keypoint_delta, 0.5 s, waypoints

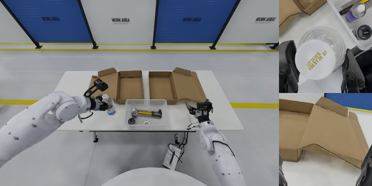R 351 596 372, -6 1 100, 99 -14 6, 120. L -189 538 323, 38 77 51, 80 0 -60, 66. Camera 772, -1 81 59, 100 1 0

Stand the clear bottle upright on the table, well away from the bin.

L311556518452498546510498484
